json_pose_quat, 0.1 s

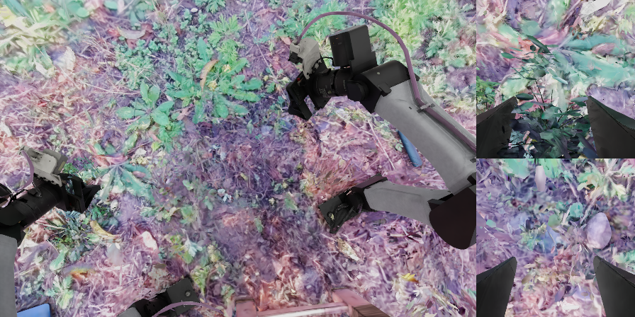R 316 -273 294, 50 37 -78, 41 -90 -16, 81. L 380 324 281, 44 -55 -71, -75 -66 5, 73. Camera 145 -12 940, 16 -7 -99, -46 -89 -1
{"right": {"position": [0.316, -0.273, 0.294], "rotation": [0.142, -0.928, -0.177, -0.296], "gripper": 0.081}, "left": {"position": [0.380, 0.324, 0.281], "rotation": [0.177, 0.846, -0.372, 0.338], "gripper": 0.073}}

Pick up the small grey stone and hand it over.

{"right": {"position": [0.318, -0.312, 0.286], "rotation": [0.084, -0.917, -0.216, -0.324]}, "left": {"position": [0.390, 0.351, 0.262], "rotation": [0.161, 0.847, -0.374, 0.341], "gripper": 0.032}}
